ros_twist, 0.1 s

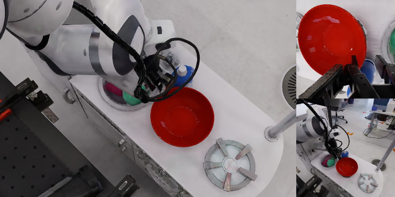R 585 33 103, 4 -37 -93, -11 92 -37, 34. Camera 322 -206 1036, 23 24 -94, 72 -69 0

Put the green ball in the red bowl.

twist: {linear: {x: -0.023, y: 0.036, z: 0.006}, angular: {x: 0.28, y: 0.14, z: 0.58}}
gripper: {position: 0.047}
